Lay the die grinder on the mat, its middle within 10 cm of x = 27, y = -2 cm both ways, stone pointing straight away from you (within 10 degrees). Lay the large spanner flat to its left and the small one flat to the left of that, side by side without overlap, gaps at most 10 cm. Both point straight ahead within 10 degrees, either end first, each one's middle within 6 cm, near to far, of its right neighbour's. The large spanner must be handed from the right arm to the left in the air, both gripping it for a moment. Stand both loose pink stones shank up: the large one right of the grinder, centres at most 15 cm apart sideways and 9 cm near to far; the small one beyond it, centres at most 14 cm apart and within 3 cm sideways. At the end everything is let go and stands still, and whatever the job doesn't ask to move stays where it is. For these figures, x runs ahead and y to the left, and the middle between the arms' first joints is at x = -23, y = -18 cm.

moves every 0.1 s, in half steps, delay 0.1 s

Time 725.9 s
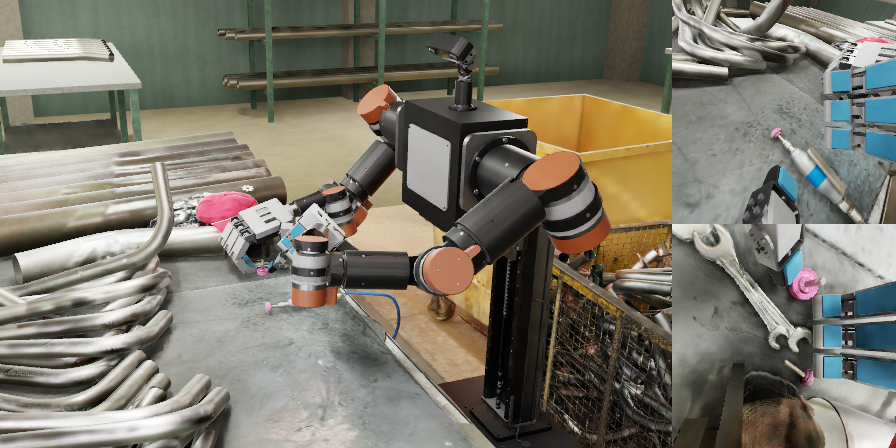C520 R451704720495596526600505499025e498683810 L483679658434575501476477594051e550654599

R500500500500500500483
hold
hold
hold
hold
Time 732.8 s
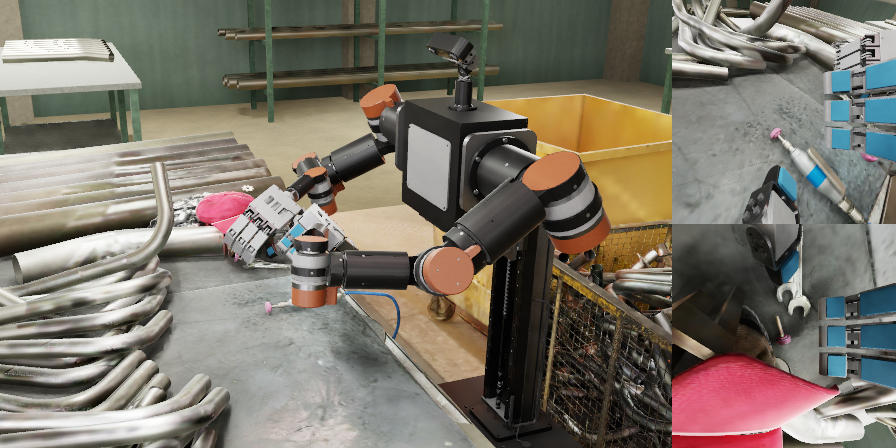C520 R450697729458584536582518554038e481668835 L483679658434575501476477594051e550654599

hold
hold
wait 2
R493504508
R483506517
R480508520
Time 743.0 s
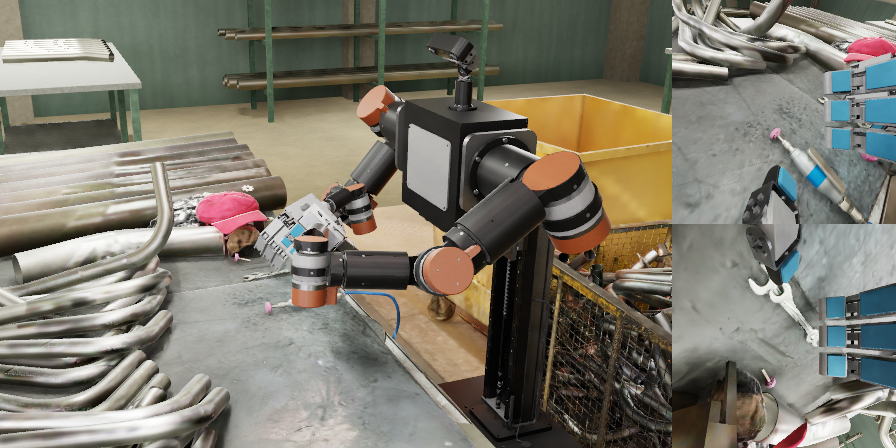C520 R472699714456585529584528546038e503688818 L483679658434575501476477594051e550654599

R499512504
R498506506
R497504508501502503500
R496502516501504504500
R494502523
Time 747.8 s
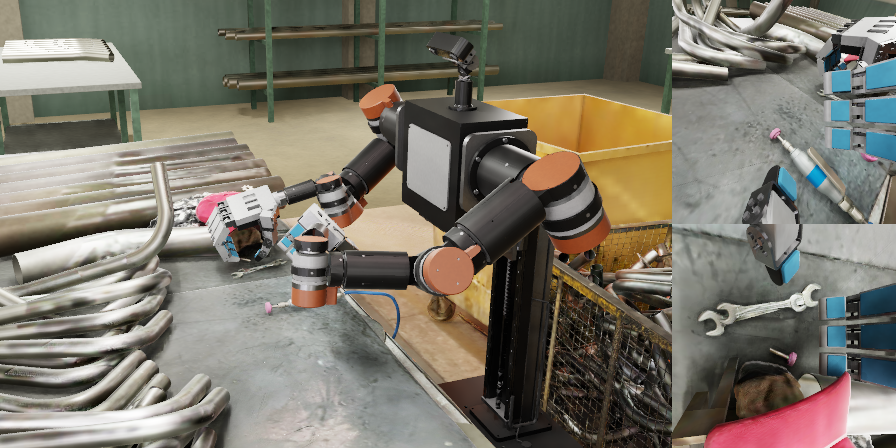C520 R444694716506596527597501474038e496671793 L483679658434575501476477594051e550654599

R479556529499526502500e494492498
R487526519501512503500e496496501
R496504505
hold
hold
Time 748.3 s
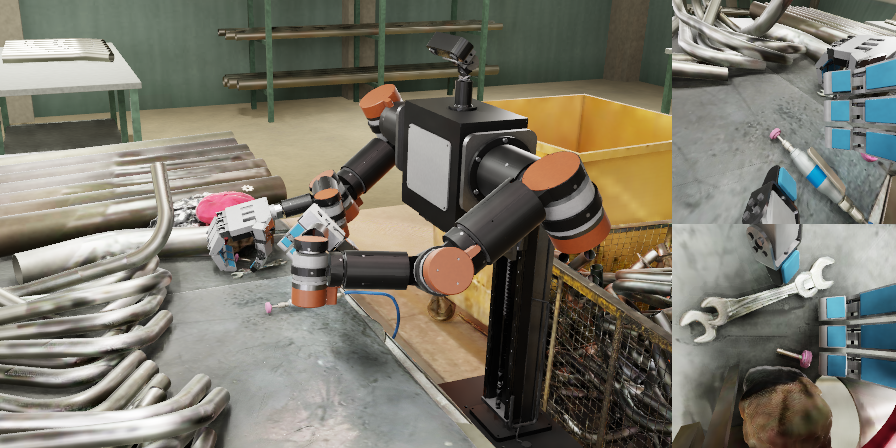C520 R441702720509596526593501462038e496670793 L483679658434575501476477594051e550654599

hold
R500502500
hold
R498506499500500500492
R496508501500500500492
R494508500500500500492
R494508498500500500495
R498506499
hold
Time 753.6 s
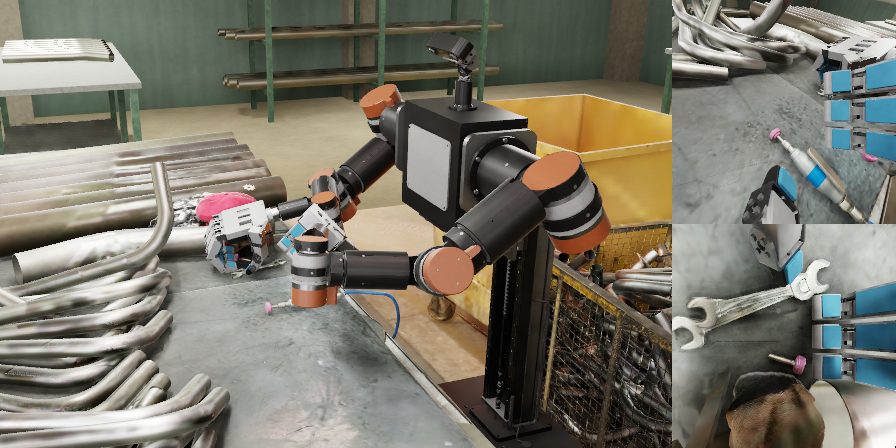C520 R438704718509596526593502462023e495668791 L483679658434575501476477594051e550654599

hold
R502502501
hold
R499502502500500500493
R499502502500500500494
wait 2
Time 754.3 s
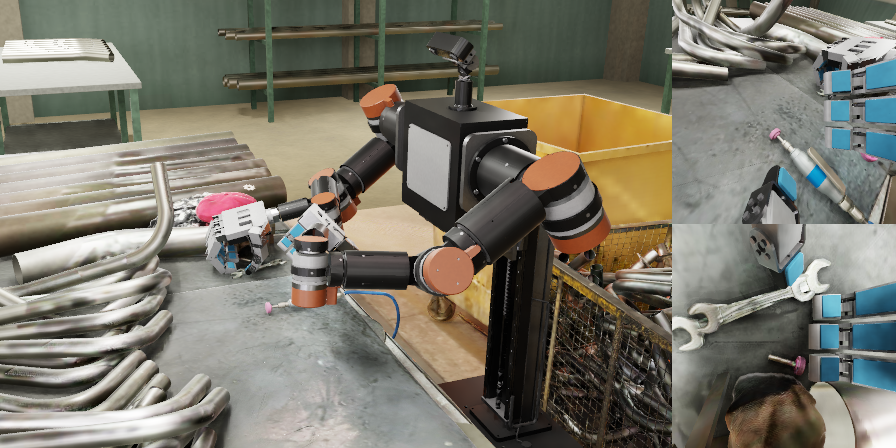C520 R438704719509596526593502462019e495668792 L483679658434575501476477594051e550654599

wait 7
R500498500
R500496500
R501492498
R504488495
R507484487
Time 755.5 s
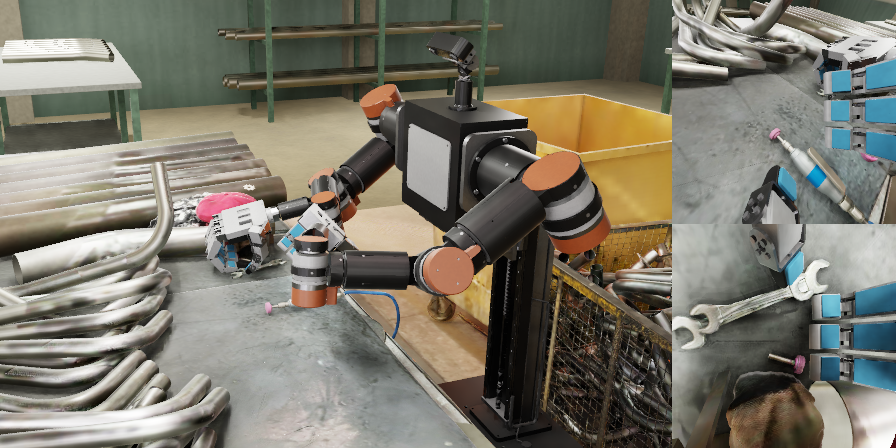C520 R439703718509596527593502462018e495668791 L483679658434575501476477594051e550654599

R508482484
R506488489
R500500500
R500500500
hold
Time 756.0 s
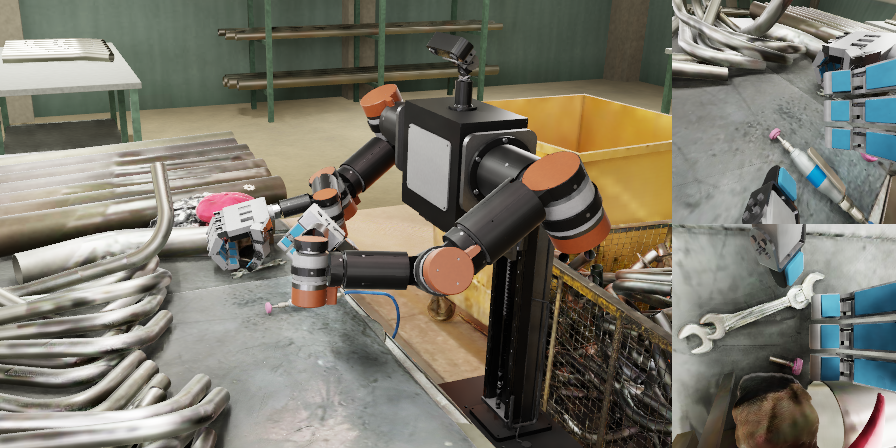C520 R440701716509596526593502462018e495666789 L483679658434575501476477594051e550654599

hold
hold
hold
R499498502500500500520
R499498504500498500520
R500500506499496502509
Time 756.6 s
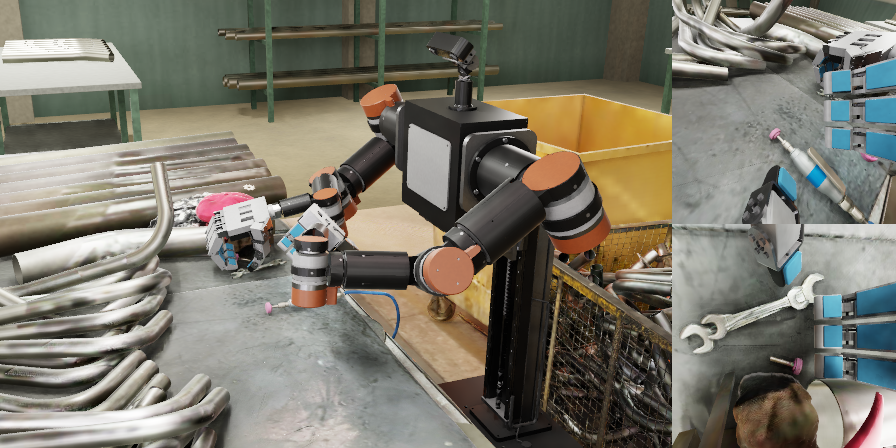C520 R440700716509596527593502463031e495666789 L483679658434575501476477594051e550654599

R500502506
R500502506
R500500506498498499500
R501502504
R501502504499498502500
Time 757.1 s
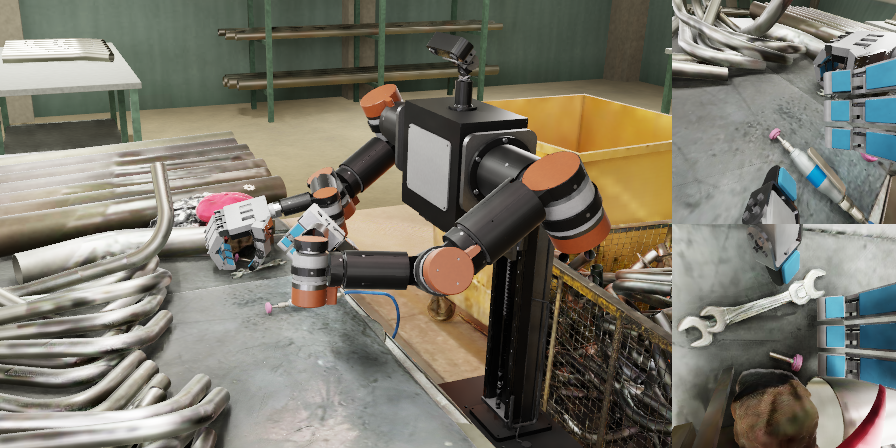C520 R440701718508596526594502465035e494668792 L483679658434575501476477594051e550654599

R501500504
R499502504500498500500
R499504504
R499504502
R499504502
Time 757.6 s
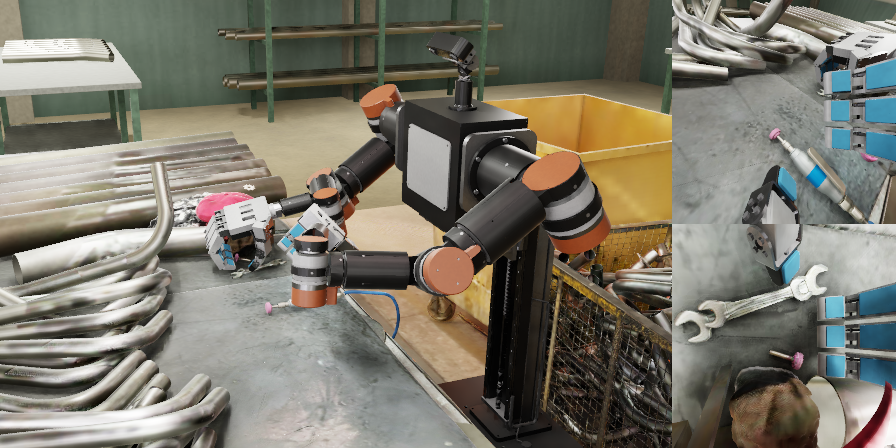C520 R440701719507596526594503466035e493669794 L483679658434575501476477594051e550654599

R501504503
R502504501500498500500
R500506500
R499504502
hold
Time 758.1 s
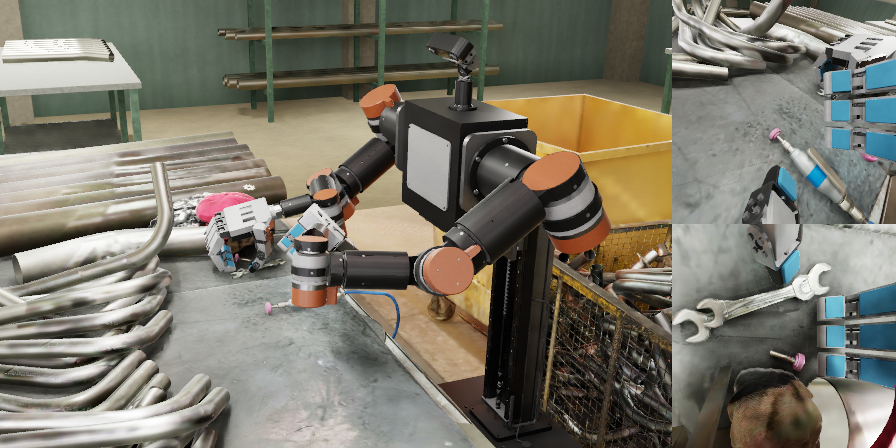C520 R440702719506596526594503467035e493669795 L483679658434575501476477594051e550654599

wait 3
R498502499500500500494
R498504499500500500494
R498504499
R498504499
R498504499
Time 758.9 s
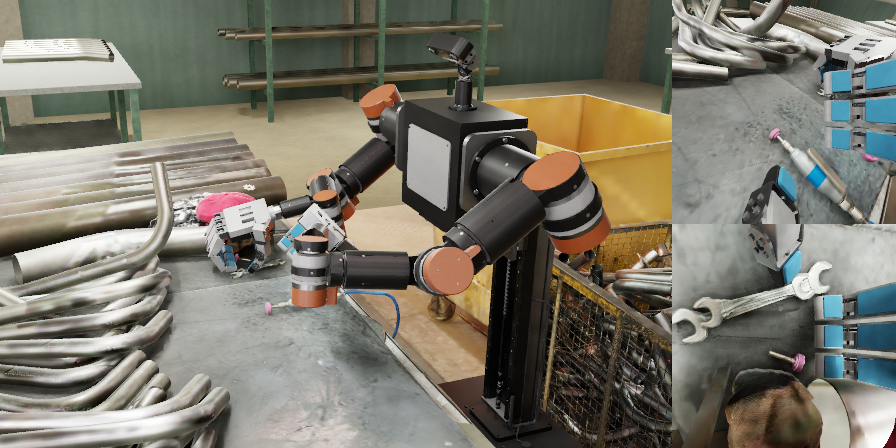C520 R439703719506596526594503467029e493669795 L483679658434575501476477594051e550654599

R498504499500500500494
R498504499500500500494
R498504499
R498504499
hold
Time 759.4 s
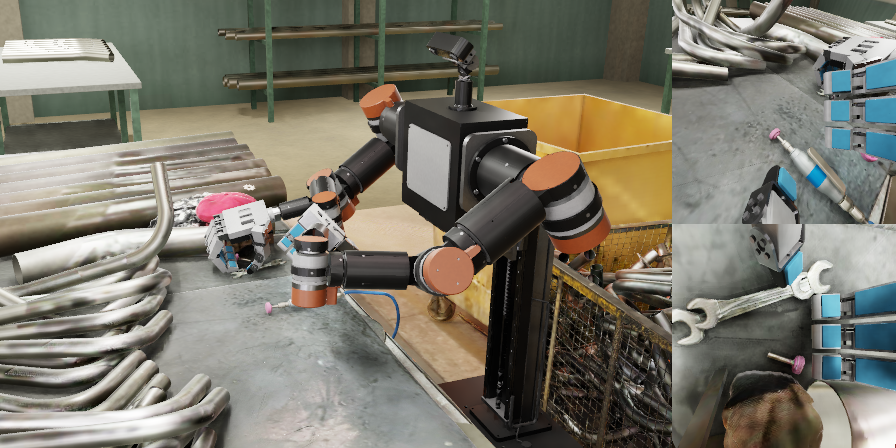C520 R439704719506596526594503467022e493670795 L483679658434575501476477594051e550654599

R500502500
R500504500
R500504500500500500476
R500504500500500500476
R500502500
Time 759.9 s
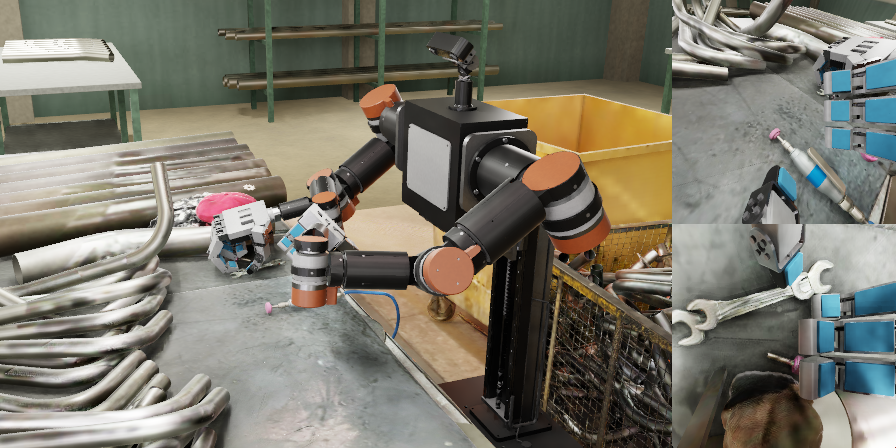C520 R439704719506597525594503467000e493670795 L483679658434575501476477594051e550654599

R499498502
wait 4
R500498500
hold
R503494499
R503490497
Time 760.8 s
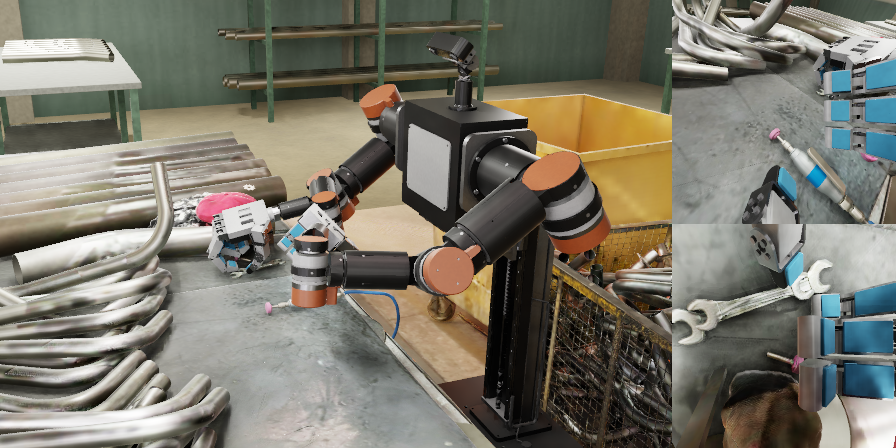C520 R439703719506596526594503467000e493669795 L483679658434575501476477594051e550654599

R506486489
R508484484
R506490489
hold
hold
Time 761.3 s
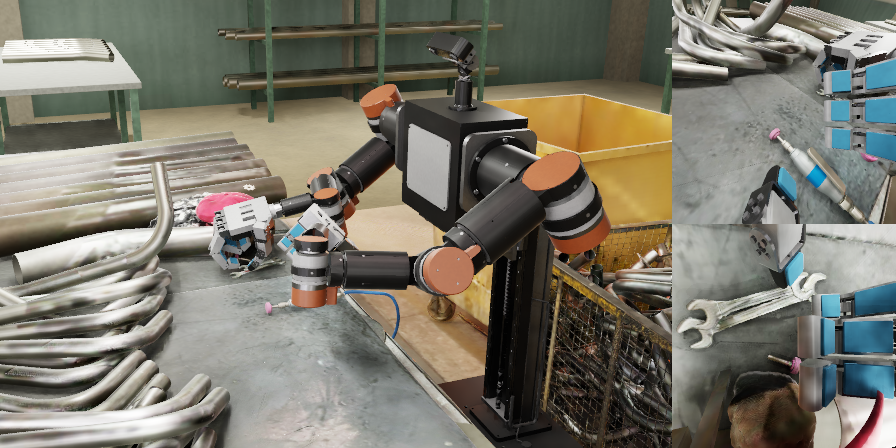C520 R440701717506596526594503467000e493668793 L483679658434575501476477594051e550654599

hold
R504500489500492500500e495500509
R515496463497470501500e482498521
R536494441497448501500e469494538
R559496436501436503500e464490547
R577500447502434501500e463488549
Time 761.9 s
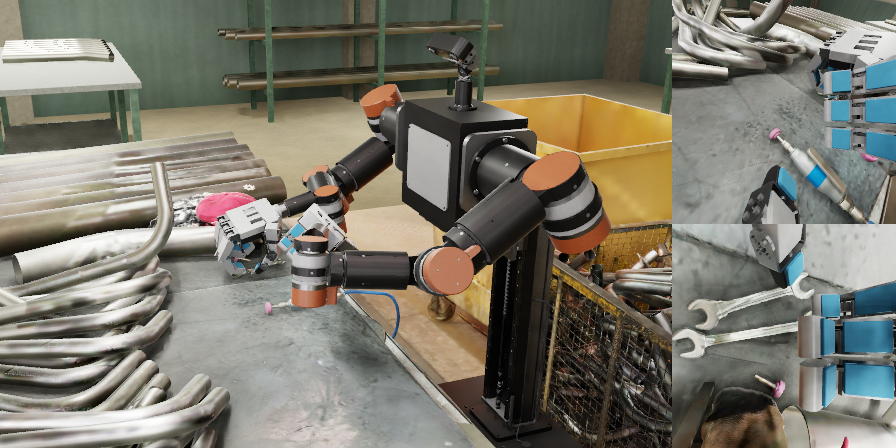C520 R449700705496597525600503502000e489667799 L483679658434575501476477594051e550654599

R579504464503444499500e469490544
R555504484502464501500e482494527
R520502497500486500500e493498513
hold
hold
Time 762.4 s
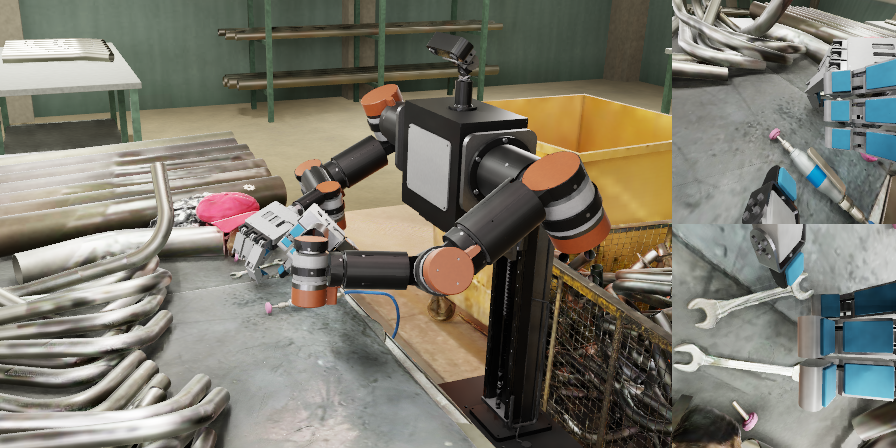C520 R460700700490596524595503530000e484665806 L483679658434575501476477594051e550654599

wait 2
R500504500
R500508500
R500508500
R500508500e522528499
R500508500e526532499
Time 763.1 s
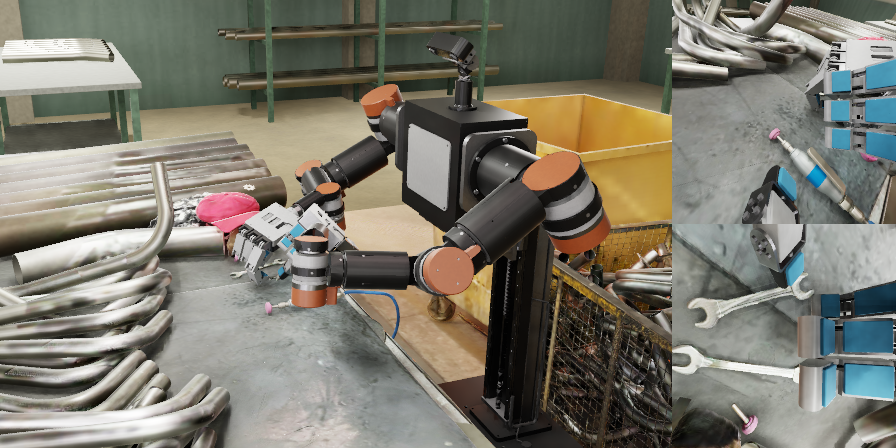C520 R460701700489596524595503531000e485666806 L483679658434575501476477594051e550654599

R503506499499502497536
R500500500500500500536
R500500500500500500521
hold
hold
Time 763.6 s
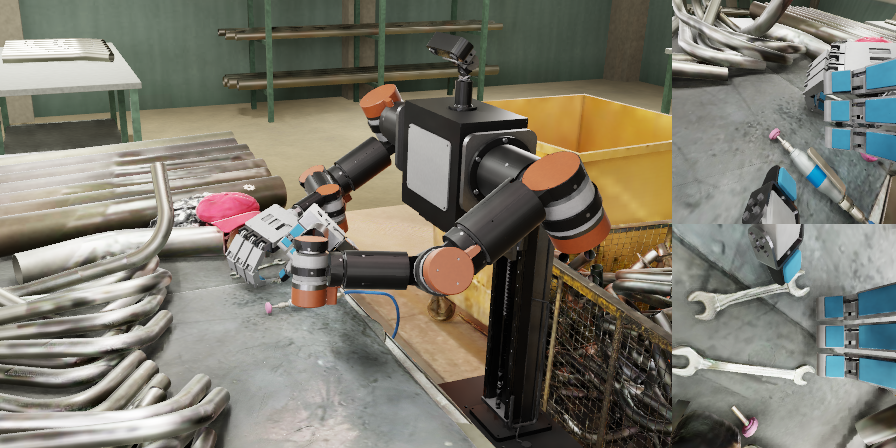C520 R460702700490597524595503530033e487670806 L483679658434575501476477594051e550654599

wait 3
R500498500
R500494500
R500490500
R500484500e510510495
R500480500e510510495
R503490499
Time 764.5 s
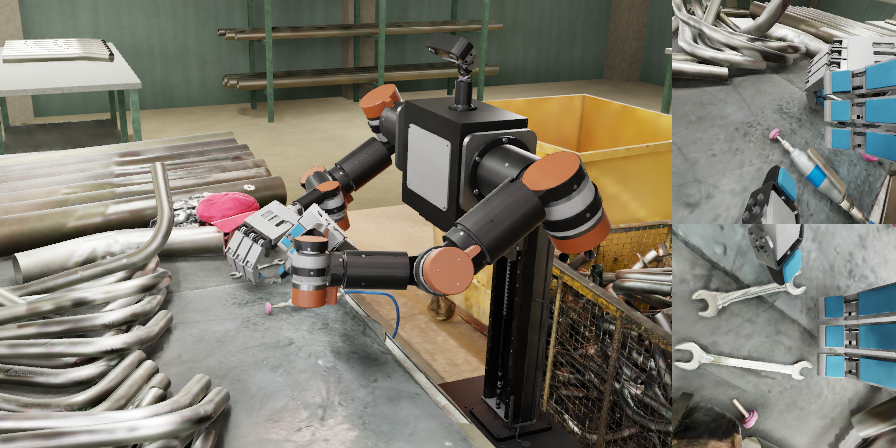C520 R460699700490596524595503530033e488671806 L483679658434575501476477594051e550654599

hold
hold
hold
R495486509e494496504
R485454531499502497500e481486519
R479416558499504497500e469476533
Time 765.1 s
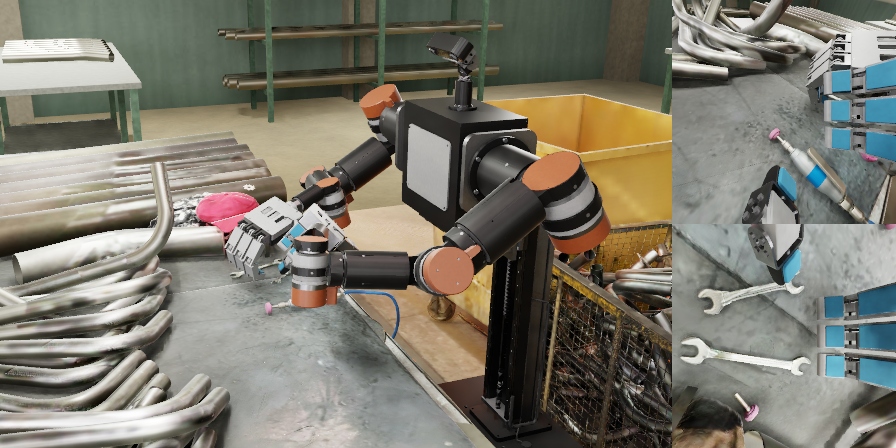C520 R459694703491597524596502529034e486669808 L483679658434575501476477594051e550654599

R480394578e461470543
R487392584e463466549
R494410576499496502500e469472544
R500442549e481482529
R500478519e494492511
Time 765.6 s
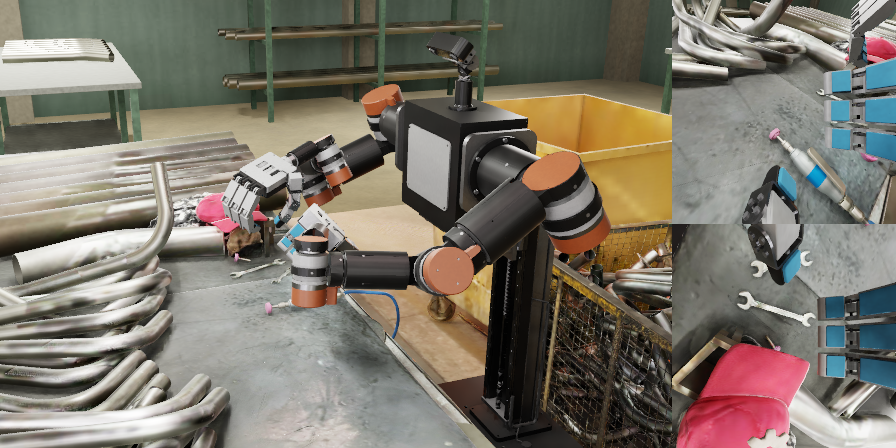C520 R456671722490597524595502530035e479663817 L483679658434575501476477594051e550654599

R501496504
hold
hold
hold
L500492500500500500481
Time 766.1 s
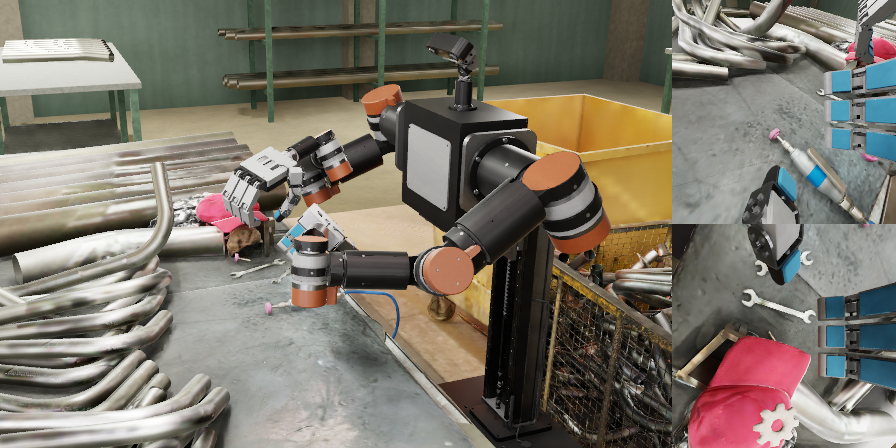C520 R456670723490597524595502530035e478662818 L483679658434575501476477594051e550654599

L500484500500500500481
L500490500
hold
hold
hold
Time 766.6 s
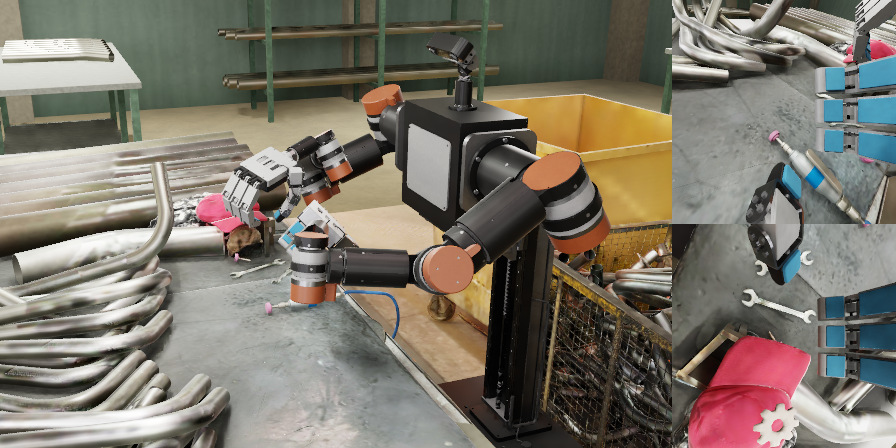C520 R456670723490597524595502530035e478662818 L483677658434575501476477594031e551654600

L496504505501496498500e501506503
L488516521500488494500e505520510
L481528540503478491500e512538519
L477534553506470489500e518552526
L476532560508466488500e523556530
L478522560513466488500e525556532
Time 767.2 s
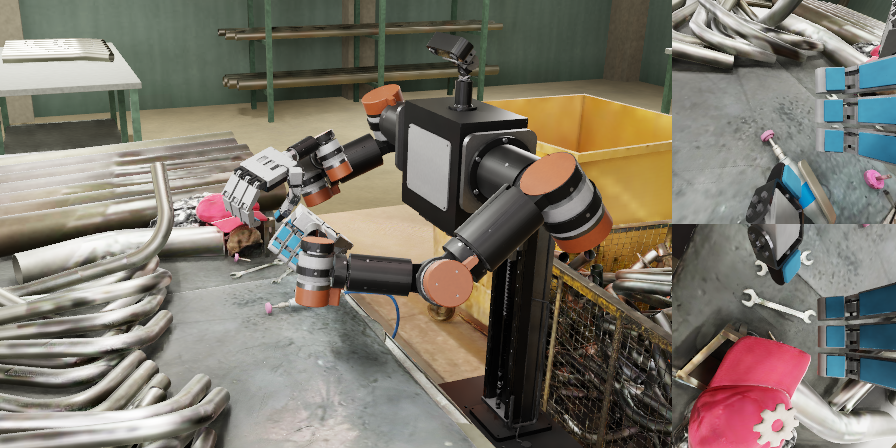C520 R456670723490597524595502530035e478662818 L478683667441580491456477587032e553661603

L483514553517470489500e525548530
L487506542515474493500e523540525
L496504524508486494500e515524516
L499502510e504508506
hold
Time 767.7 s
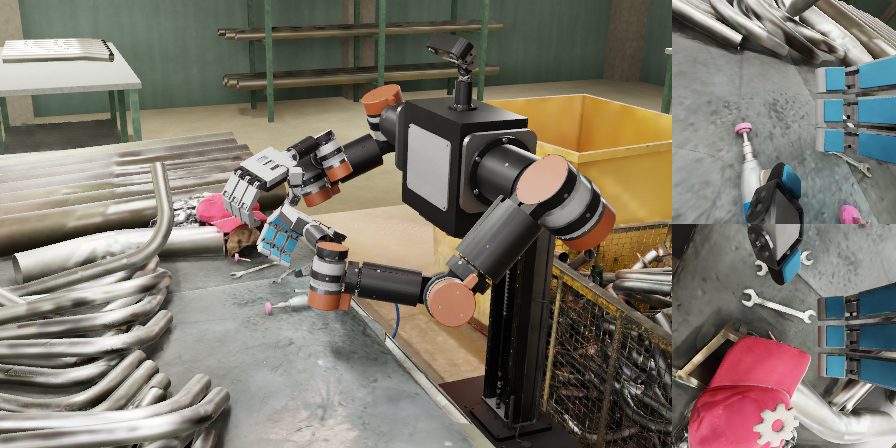C520 R456670723490597524595502530035e478662818 L474685678450586488436473572032e558671610

hold
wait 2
L499502502500498500500e502502501
L495510507499492496500e502504505
L490520516501486490500e505506510
L487526525503480486500e505508517
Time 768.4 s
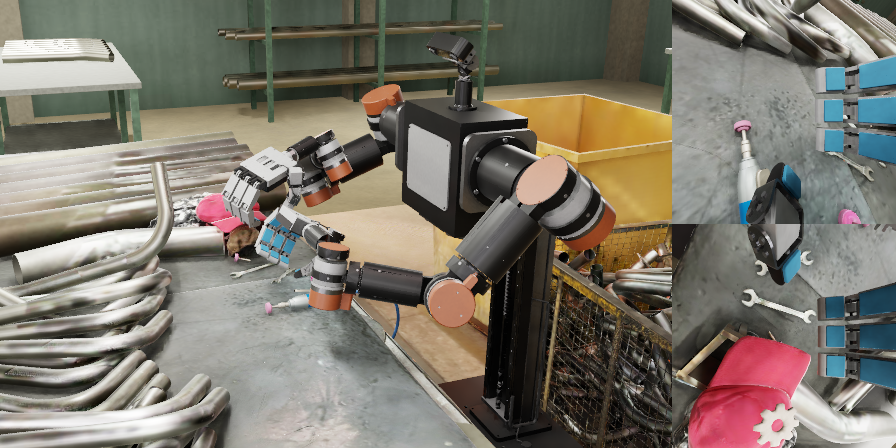C520 R456670723490597524595502530035e478662818 L473688679454588485430475567032e559673611

L485530531504474482500e508510520
L485528537506472483500e509512522
L484526539507470486500e510512525
L486522540509468486500e512514526
L485516541510468489500e512512526
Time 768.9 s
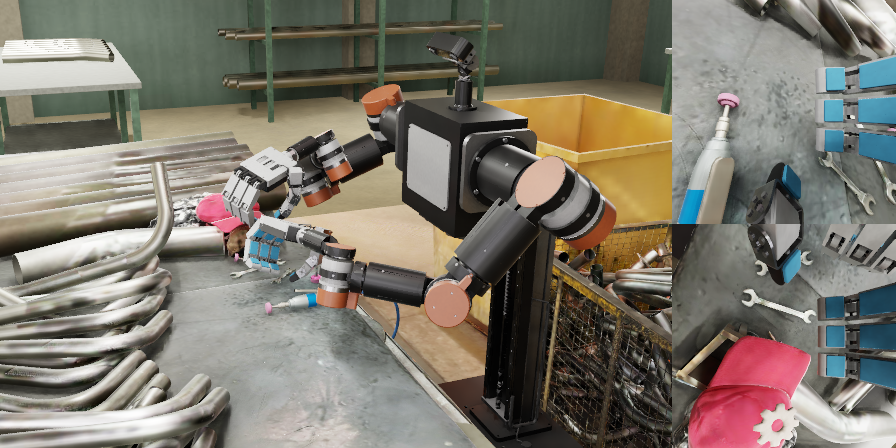C520 R456670723490597524595502530035e478662818 L468695689474595481411484542032e561675617

L486508540513470492500e510510525
L489500536515474495500e511510523
L492496533513476498500e510510520
L494492528513482500500e509508516
L497492520511488500500e506506513
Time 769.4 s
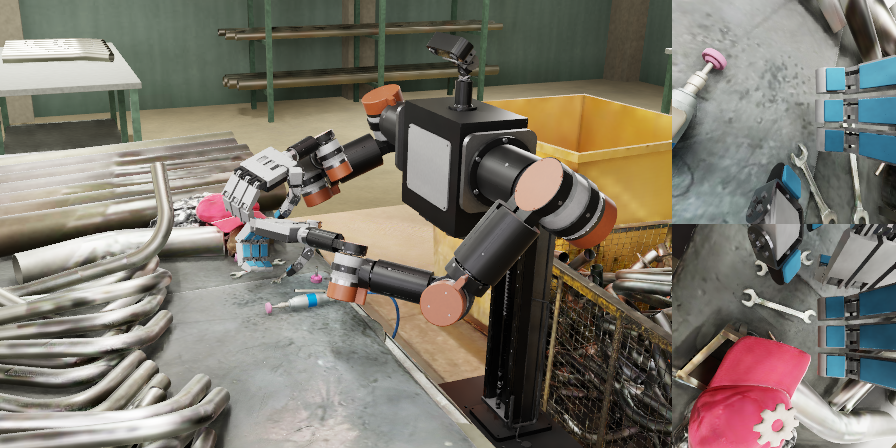C520 R456670723490597524595502530035e478662818 L465695697482598488403484519032e564678622

L498496512506492500500e504504508
L499498504e501502503
hold
hold
hold
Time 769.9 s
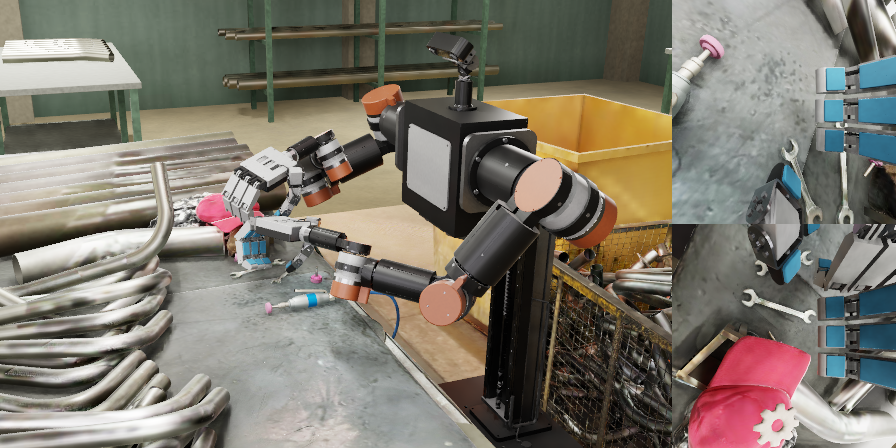C520 R456670723490597524595502530035e478662818 L465694699482598491402483513032e565679624

hold
L500504500e501500503
L496512499e504504512
L494522498e510508525
L494528498e514510533
L494530500503498497500e514510533
L494528500e513506528
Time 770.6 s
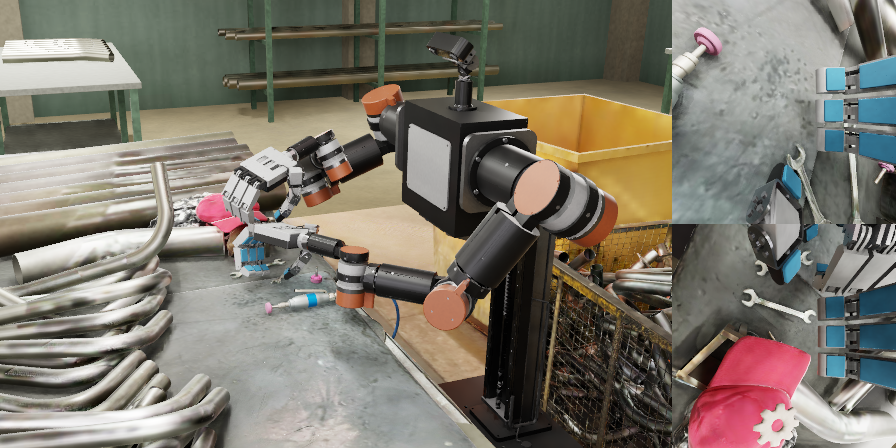C520 R456670723490597524595502530035e478662818 L463699698482598490402483513032e567680628

L496518499e508504518
L500506500e504502506
hold
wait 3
L500502500
L500504500
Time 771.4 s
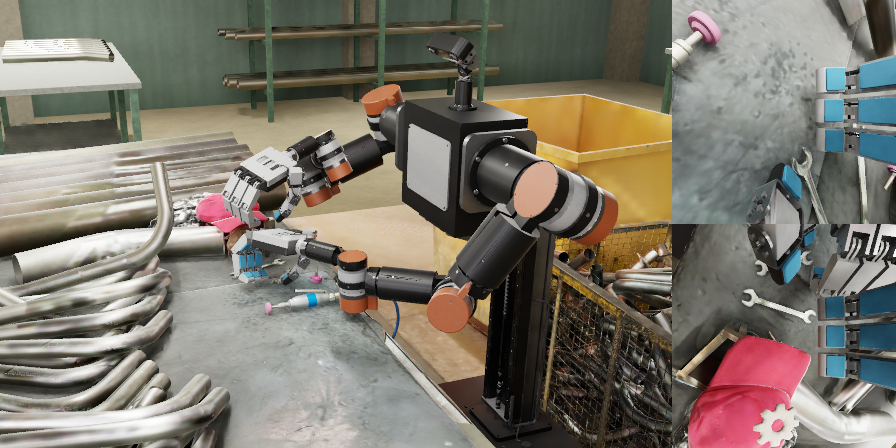C520 R456670723490597524595502530035e478662818 L462702698483598491402484513032e568681632

L500506500
L500504500
L500502500
L500504500
hold
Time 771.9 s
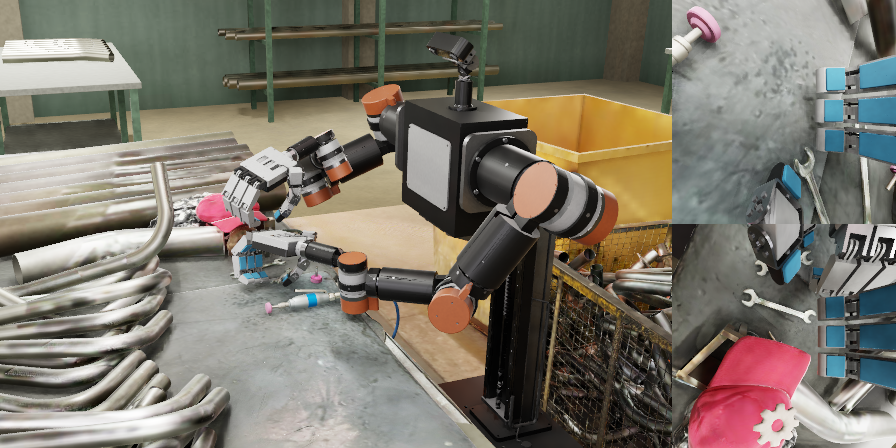C520 R456670723490597524595502530035e478662818 L462703698483598491402484513032e569681632

Le496498488
Le496498488
hold
hold
hold
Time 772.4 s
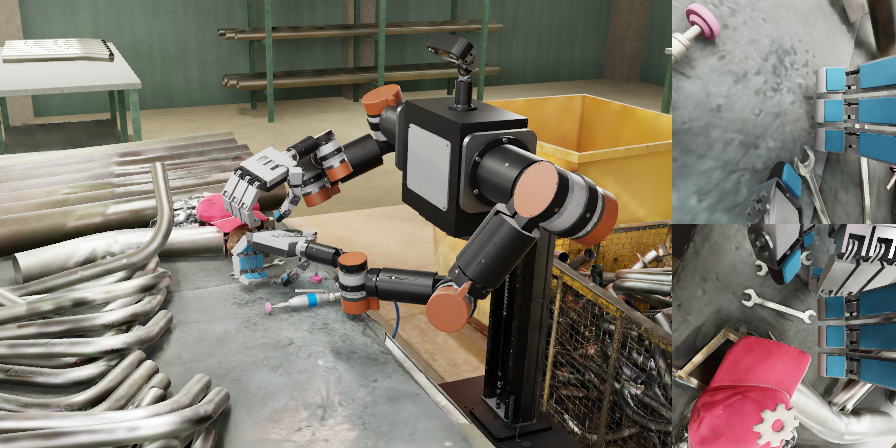C520 R456670723490597524595502530035e478662818 L463703698483598491402484513032e567680631

L498500499499498497493
L497498501498498493493
L496500501496500492500
L494504498496500492500
L496504499
hold
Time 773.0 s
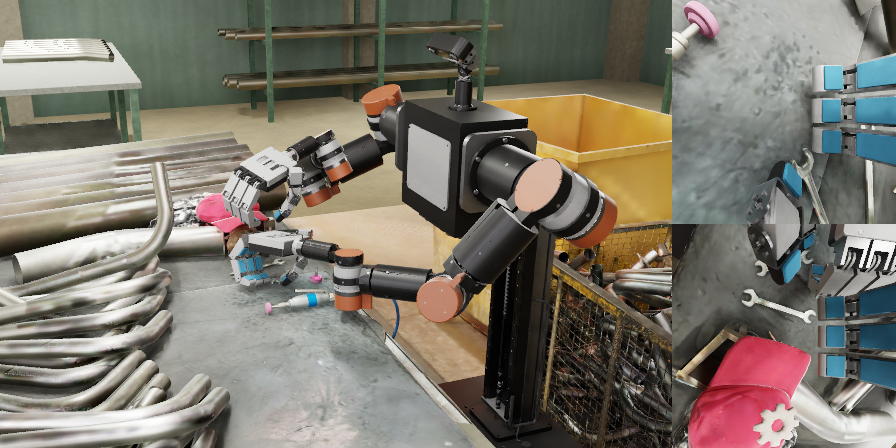C520 R456670723490597524595502530035e478662818 L462704698489599490401491512024e564677628

L500502500500500500474
L500502500500500500474
hold
L500498500
L500494500e490490481
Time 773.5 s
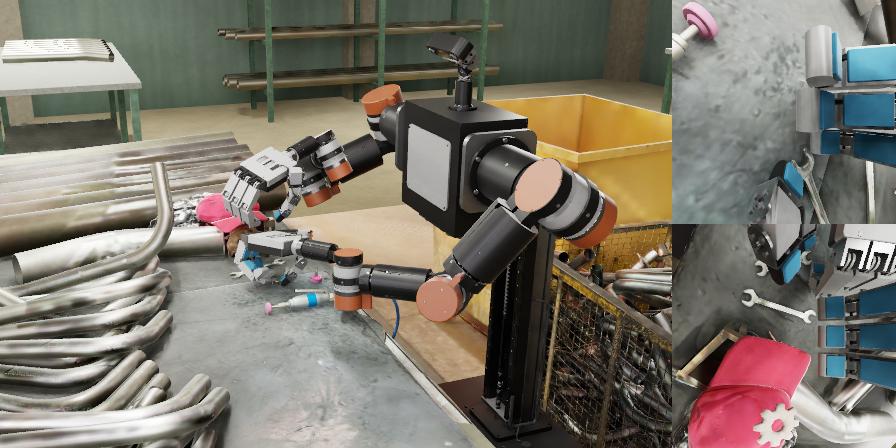C520 R456670723490597524595502530035e478662818 L462704698490599490401491512000e563677627

L500490500e487488476
L501486498
L499484497
L498492499
hold
